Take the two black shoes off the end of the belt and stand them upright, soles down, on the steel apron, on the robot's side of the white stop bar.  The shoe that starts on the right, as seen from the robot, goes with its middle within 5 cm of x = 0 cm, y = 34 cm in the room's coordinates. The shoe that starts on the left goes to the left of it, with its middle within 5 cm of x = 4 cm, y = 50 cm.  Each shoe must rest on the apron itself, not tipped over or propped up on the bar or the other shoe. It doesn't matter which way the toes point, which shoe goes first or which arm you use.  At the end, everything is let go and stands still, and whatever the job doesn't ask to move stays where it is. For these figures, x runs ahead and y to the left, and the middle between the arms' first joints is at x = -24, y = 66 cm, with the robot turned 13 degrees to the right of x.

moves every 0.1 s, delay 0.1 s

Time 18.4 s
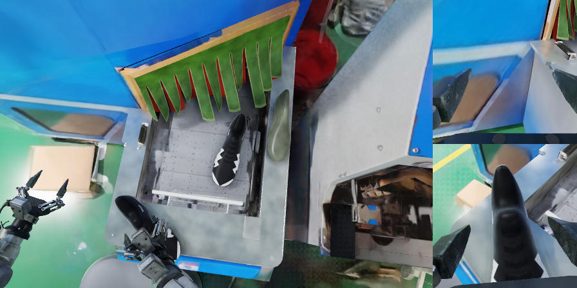C574 R445719254449565557576502565088e554641163 L380718288531526592595503468089e329697132

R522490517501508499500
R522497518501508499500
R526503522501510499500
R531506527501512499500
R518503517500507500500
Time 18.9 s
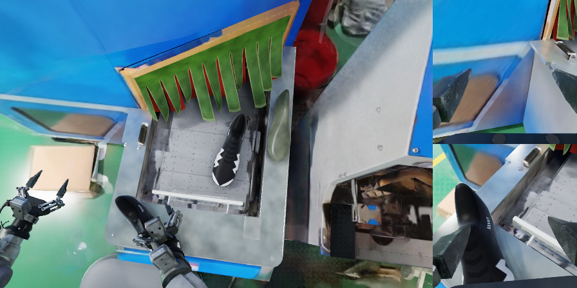C574 R455716263459565564585501553088e554637161 L380718288531526592595503468089e329697132

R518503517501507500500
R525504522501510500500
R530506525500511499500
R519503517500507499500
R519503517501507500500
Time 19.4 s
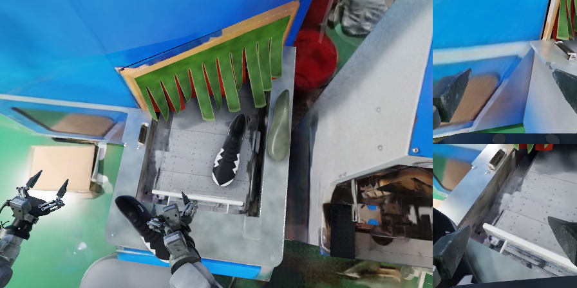C574 R468719273471565570593501537088e554640163 L380718288531526592595503468089e329697132

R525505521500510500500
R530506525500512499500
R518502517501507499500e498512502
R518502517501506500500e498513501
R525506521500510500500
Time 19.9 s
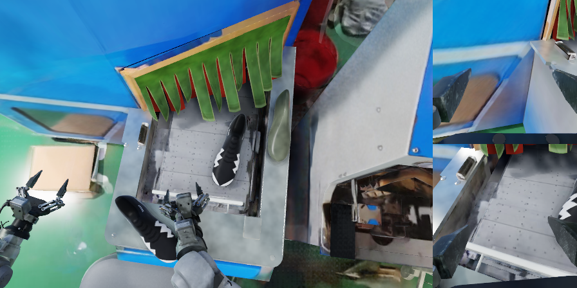C574 R479721281482564574597501523088e553645165 L380718288531526592595503468089e329697132

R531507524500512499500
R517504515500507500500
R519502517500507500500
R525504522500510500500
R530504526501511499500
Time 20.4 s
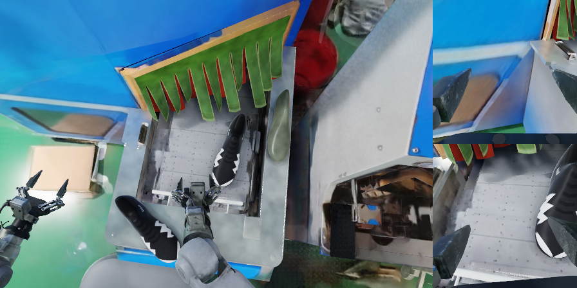C574 R488724289493565575600501508088e552651167 L380718288531526592595503468089e329697132

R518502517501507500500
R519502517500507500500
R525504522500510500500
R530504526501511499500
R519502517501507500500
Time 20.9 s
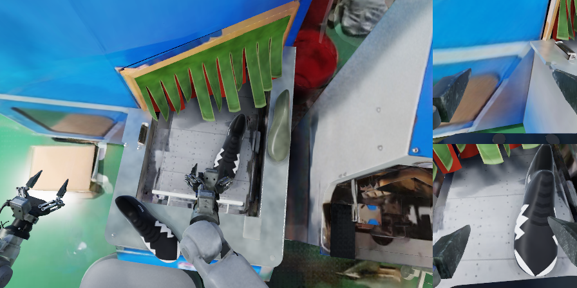C574 R502727299507565576599501489088e550659172 L380718288531526592595503468089e329697132

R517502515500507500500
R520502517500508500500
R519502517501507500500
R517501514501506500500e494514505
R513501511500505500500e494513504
